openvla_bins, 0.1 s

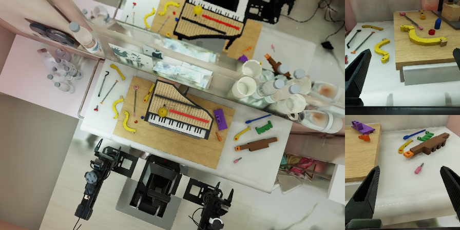R 285 390 1147, 41 -90 10, 91 42 0, 74. L -337 163 1163, 41 -91 4, 91 41 -1, 101. Camera 1296, 0 -6 -100

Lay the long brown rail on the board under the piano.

136 121 123 123 120 137 185 128 128 128 128 128 128 255
